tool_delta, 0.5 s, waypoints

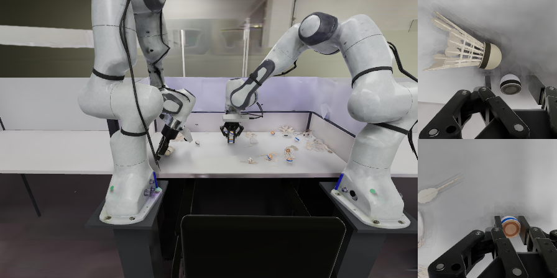R 127 471 1089, 0 100 0, -100 0 -1, 26. L -250 468 902, -48 87 -8, 17 1 -98, 54. Camera 483, 0 39 92, 100 0 0

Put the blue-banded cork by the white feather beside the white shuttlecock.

R513484445500500500474 L487492451501502504501
